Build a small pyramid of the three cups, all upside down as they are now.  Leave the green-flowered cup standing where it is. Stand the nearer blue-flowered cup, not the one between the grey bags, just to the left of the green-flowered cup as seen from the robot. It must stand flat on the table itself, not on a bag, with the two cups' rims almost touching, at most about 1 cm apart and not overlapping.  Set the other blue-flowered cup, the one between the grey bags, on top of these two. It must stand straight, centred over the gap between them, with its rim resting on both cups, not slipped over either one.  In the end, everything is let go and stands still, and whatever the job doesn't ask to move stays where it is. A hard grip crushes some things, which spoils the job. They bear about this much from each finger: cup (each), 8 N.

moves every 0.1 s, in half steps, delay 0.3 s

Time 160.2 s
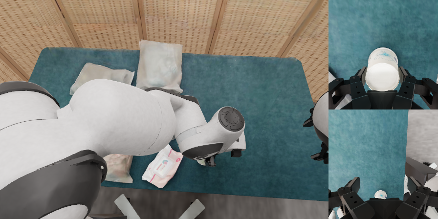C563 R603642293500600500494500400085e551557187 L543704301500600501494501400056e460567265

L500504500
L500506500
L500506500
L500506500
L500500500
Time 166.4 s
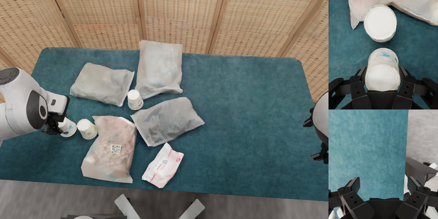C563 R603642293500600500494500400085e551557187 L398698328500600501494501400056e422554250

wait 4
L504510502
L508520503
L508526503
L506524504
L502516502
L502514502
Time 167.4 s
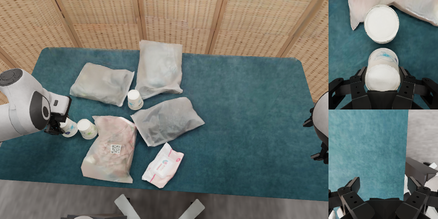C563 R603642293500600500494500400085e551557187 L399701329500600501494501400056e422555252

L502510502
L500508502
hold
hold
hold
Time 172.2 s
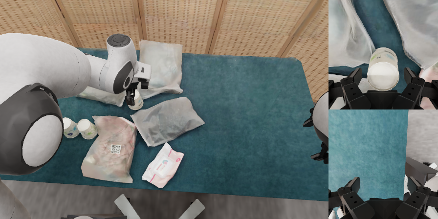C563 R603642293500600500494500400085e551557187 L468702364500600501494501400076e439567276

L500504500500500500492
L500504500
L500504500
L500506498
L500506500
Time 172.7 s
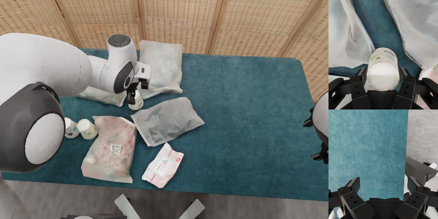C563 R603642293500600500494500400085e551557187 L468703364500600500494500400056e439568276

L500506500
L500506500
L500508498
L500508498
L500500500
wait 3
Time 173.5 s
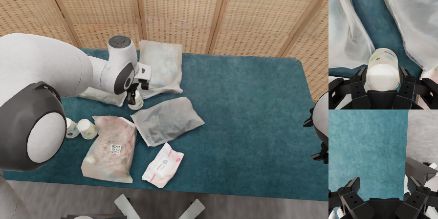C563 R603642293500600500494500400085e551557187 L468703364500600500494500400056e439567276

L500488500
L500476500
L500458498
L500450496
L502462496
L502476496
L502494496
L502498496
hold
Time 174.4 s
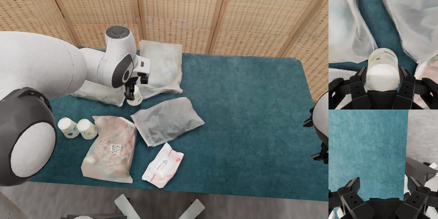C563 R603642293500600500494500400085e551557187 L468694364499600500494500400056e439564272

hold
hold
hold
hold
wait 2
L494486496
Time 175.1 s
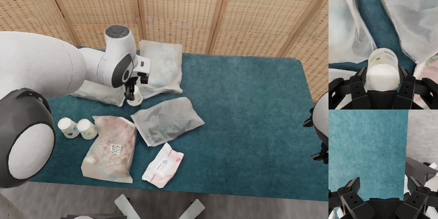C563 R603642293500600500494500400085e551557187 L468694364500600500494500400056e438563270

L488472495
L469442482
L454426471
L424430451
L403444439
L389472430
L387486430
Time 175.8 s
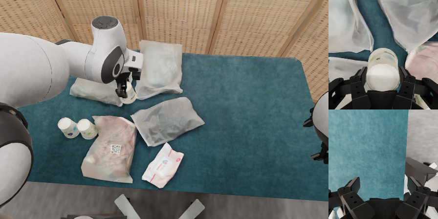C563 R603642293500600500494500400085e551557187 L458679358500600500494500400056e434558259

L389496432
L389498434
L399498439
L408500445
L429512459
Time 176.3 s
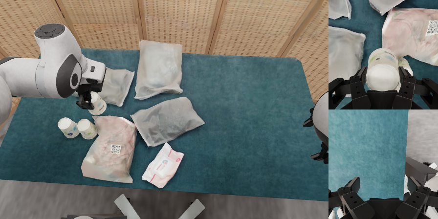C563 R603642293500600500494500400085e551557187 L428675340500600500495500400056e429551240

L443522468
L469530482
L481530491
L492526501
L496522504
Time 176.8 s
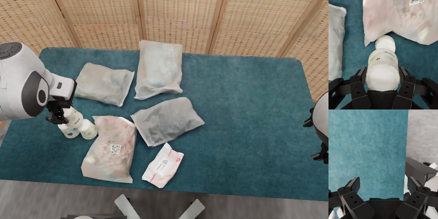C563 R603642293500600500494500400085e551557187 L410678329500600500495500400056e426551232

L496514504
L498510502
L498506502
hold
hold
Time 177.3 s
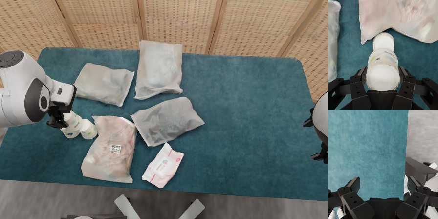C563 R603642293500600500494500400085e551557187 L410683329500600500494500400056e426551235

hold
hold
hold
hold
hold
hold
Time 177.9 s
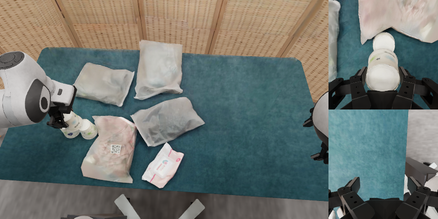C563 R603642293500600500494500400085e551557187 L409683329500600500494500400056e426551236

hold
L500500500500500500529
L500498500500500500529
L500484500500500500526
L500470500500500500518
L500438494500500500510
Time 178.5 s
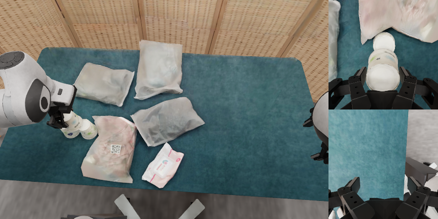C563 R603642293500600500494500400085e551557187 L409683329500600500494500400067e426551234

L499418490
L490414471
L483428453
L473454430
L470468418
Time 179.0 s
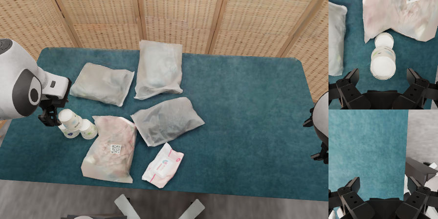C563 R603642293500600500494500400085e551557187 L409668328500600501494501400085e427551223

L472480424
L477482439
L487488461
L492492473
L497498486
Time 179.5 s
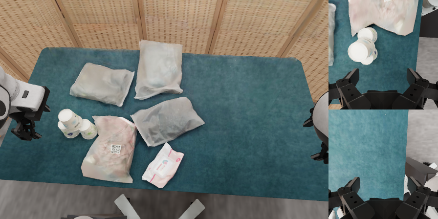C563 R603642293500600500494500400085e551557187 L402659310500600500494500400085e429554203

L500500494
hold
hold
hold
hold
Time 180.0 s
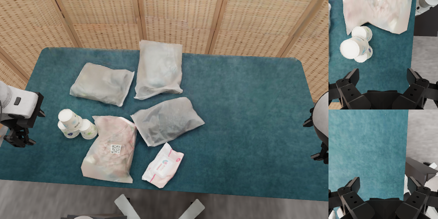C563 R603642293500600500494500400085e551557187 L401658307500600500494500400085e430556197

hold
hold
hold
hold
hold
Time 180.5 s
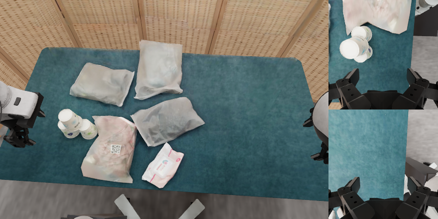C563 R603642293500600500494500400085e551557187 L401658307500600500494500400085e430556197

hold
hold
hold
hold
hold
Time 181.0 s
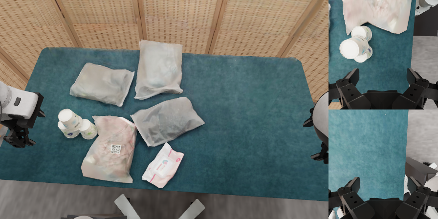C563 R603642293500600500494500400085e551557187 L401658307500600500494500400085e430556197

done
